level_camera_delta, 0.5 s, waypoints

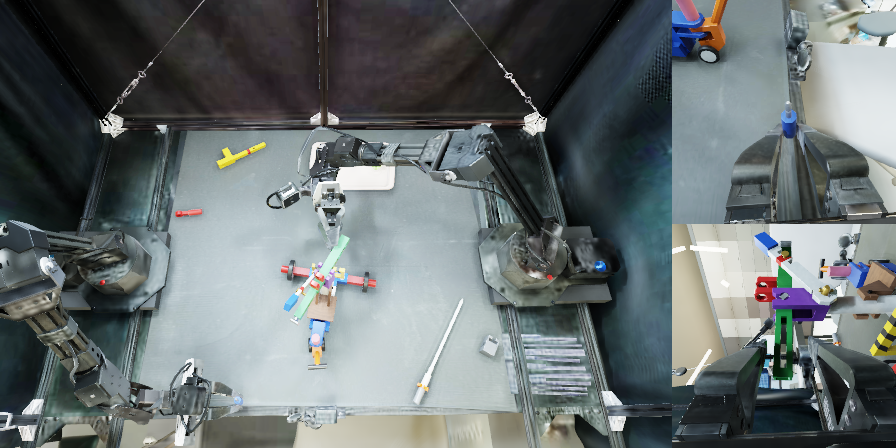R 7 792 313, 3 0 -100, 0 100 0, 36. L -187 929 26, 85 53 -1, 0 -2 -100, 12. Camera 974, 1 91 42, 100 -2 0

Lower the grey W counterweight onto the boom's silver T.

R514496530502501498501 L498498504487487521488
